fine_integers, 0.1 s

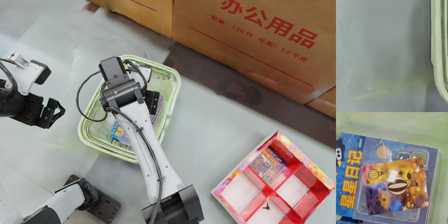R 341 201 150, 39 12 -91, 30 -95 0, 83. L 171 366 279, 36 6 -93, 13 -99 -1, 98. Camera 147 -5 783, 30 16 -94, 48 -87 0
34083,20069,14951,-29788,-4642,-6298,8292,17119,36592,27864,-30443,-1995,-5763,9820

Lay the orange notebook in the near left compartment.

35397,20336,12825,-29758,-4500,-6363,8258,17145,36582,27861,-30446,-1996,-5760,9820
